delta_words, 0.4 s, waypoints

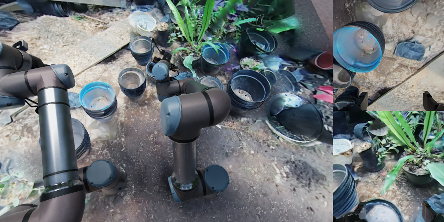R 18 896 807, 11 63 76, 92 22 -32, 88. L -469 645 515, 3 88 47, -100 2 3, 87. Camera 1088, 2 89 46, 100 -2 0

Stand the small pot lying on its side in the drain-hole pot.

R left 2 up 7 cw 1
